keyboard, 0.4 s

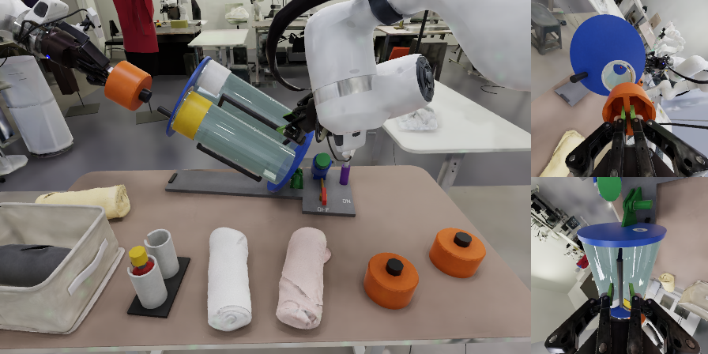R 44 302 665, -54 51 67, -41 54 -74, 34. L -345 204 704, 85 51 -12, 38 -76 -53, 11. Camera 568, -1 57 82, 100 2 0

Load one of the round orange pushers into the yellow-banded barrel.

L> d14 f9 w21 i1 x11
